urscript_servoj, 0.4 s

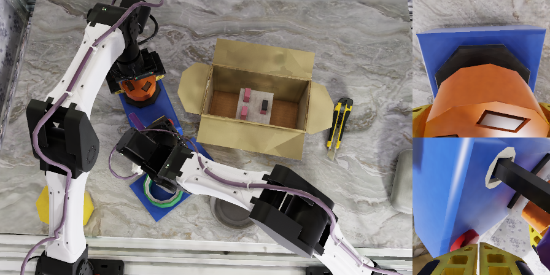R joints 62 130 94 -17 41 -78, 348 127 74, 80 10 -60, 46 53 71, 0. L joints -15 135 127 -81 0 -37, 449 198 94, 1 0 -100, 41 -91 0, 80. Camera -3 -5 935, 35 3 -94, 4 -100 -2
servoj([1.0903, 2.2681, 1.6388, -0.2901, 0.7229, -1.3556]) # right
rq_move(255) # right
servoj([-0.2574, 2.3540, 2.2144, -1.4115, -0.0016, -0.6373]) # left
rq_move(35) # left

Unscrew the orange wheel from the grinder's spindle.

servoj([1.0906, 2.2788, 1.6555, -0.3268, 0.7144, -1.3548]) # right
servoj([-0.2514, 2.3444, 2.1898, -1.4009, 0.0101, -1.4836]) # left
rq_move(145) # left
